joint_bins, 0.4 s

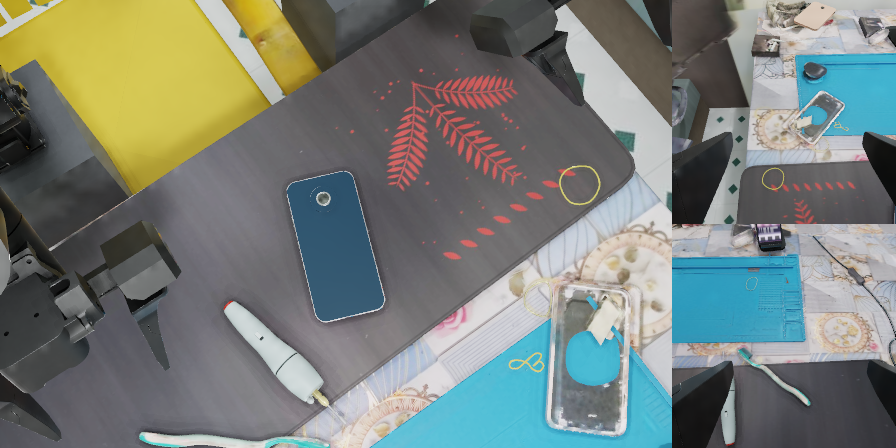R joints 1 71 73 -45 0 0, 355 -226 262, 73 0 -68, 1 -100 1, 86. L joints 0 70 75 -43 -1 0, 359 232 286, 79 1 -62, 1 -100 -1, 85. Camera 480 -109 875, -22 14 -97, 55 84 0

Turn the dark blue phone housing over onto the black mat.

done
